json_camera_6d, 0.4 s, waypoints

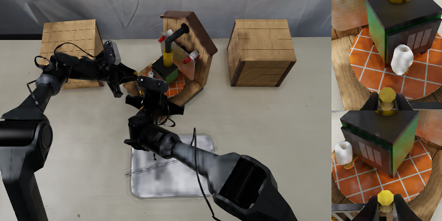R -19 -47 825, 17 -44 88, 98 19 -9, 12. L -105 -112 867, 79 3 62, 30 85 -42, 11. Camera 852, -1 -45 -89
{"right": {"position": [-0.019, -0.047, 0.825], "rotation": [0.132, -0.878, -0.460, 0.976, 0.195, -0.092], "gripper": 0.012}, "left": {"position": [-0.105, -0.112, 0.867], "rotation": [0.539, -0.520, -0.663, 0.304, 0.854, -0.422], "gripper": 0.011}}

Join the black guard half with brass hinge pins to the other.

{"right": {"position": [-0.018, -0.045, 0.828], "rotation": [0.137, -0.876, -0.462, 0.976, 0.200, -0.089], "gripper": 0.000}, "left": {"position": [-0.105, -0.112, 0.867], "rotation": [0.538, -0.521, -0.662, 0.304, 0.853, -0.424], "gripper": 0.000}}
